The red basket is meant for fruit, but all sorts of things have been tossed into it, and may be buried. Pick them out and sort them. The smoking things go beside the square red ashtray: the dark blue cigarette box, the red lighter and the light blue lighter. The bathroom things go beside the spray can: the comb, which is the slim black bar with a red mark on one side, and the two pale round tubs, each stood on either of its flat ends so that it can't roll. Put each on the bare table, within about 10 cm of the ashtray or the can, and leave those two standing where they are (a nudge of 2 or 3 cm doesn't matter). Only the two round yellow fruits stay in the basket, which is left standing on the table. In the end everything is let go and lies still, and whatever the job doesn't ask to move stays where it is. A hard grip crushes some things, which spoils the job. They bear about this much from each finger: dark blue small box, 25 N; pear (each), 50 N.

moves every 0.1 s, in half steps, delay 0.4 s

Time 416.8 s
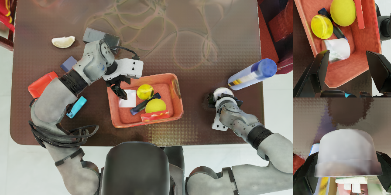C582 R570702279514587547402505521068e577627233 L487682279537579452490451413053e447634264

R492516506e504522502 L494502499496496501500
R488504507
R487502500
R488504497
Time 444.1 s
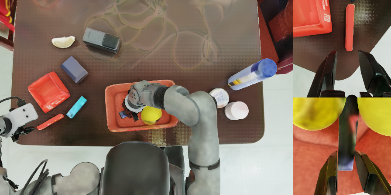C582 R485698266470591470546487412023e527622262 L407694254522597505550493414030e421631215

R511422524513490490490
R507456512505494493490
R501478507
R497492505
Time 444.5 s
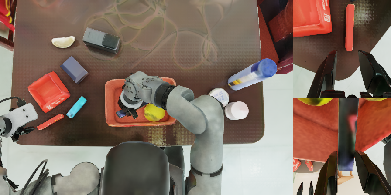C582 R484682267476592468559488420023e527614258 L407694254522597505550493414030e421631215

R495494504
R495494504
R494494502
R495496504
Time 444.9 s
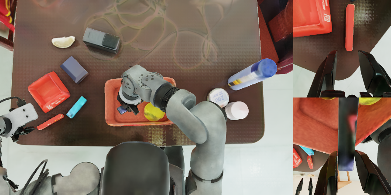C582 R485675269481593470561487422023e526609255 L407694254522597505550493414030e421631215

R497496502
hold
hold
hold
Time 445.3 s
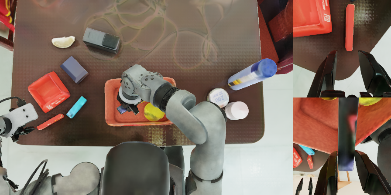C582 R485674269481594471561488422023e526609254 L407694254522597505550493414030e421631215

hold
R524506511499510496490
R551510523498518491490
R594492538493540475490
R623472548489558460490
R643482560495566455490
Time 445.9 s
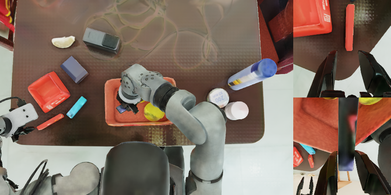C582 R485674270480594471561489421023e527608254 L407694254522597505550493414030e421631215

R648504567500564459490
R649538568509556463490e546528522
R646560571514550466490e549544530
R638578571518544471490
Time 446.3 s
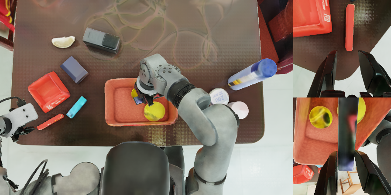C582 R499672275486595471543480412023e531607254 L407694254522597505550493414030e421631215

R627582570520538474490
R622592567521536475490
R615596564523536477490
R589588552519530479490
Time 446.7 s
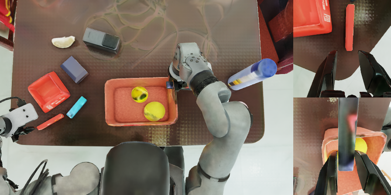C582 R526679288497597477500477403023e539612257 L407694254522597505550493414030e421631215

R564578541516524482490
R536560525511516488490
R519550518508510494490
R509536511505504496490
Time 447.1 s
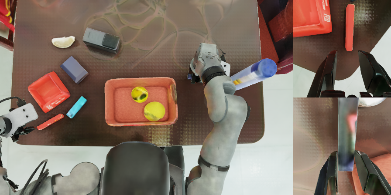C582 R546697297506599486476488404023e544626263 L407694254522597505550493414030e421631215

R506530508
R505514506
R505506503
R504504499
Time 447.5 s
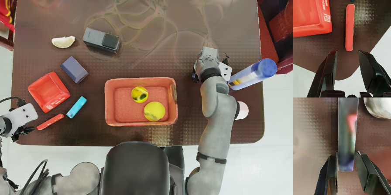C582 R552709300510599489467493406023e543638265 L407694254522597505550493414030e421631215

R504504499
R504504499
R504504499
R504504499
